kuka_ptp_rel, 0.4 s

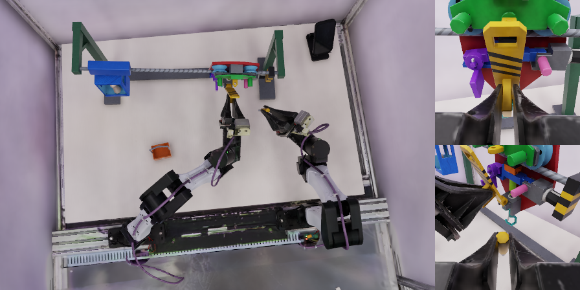R joints 2 76 25 71 -42 13, 348 -172 267, 67 70 26, 72 -69 1, 12. L joints -57 122 71 84 -45 33, 399 -66 275, 92 -11 38, -7 -99 -12, 10. Camera 40 21 1391, 19 -3 -98, -10 -99 1

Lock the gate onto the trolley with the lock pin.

R: GRIP(0.0)
L: PTP_REL {A1 -0.01, A2 -2.20, A3 -1.18, A4 -1.23, A5 0.22, A6 -3.18}
L: GRIP(0.0)
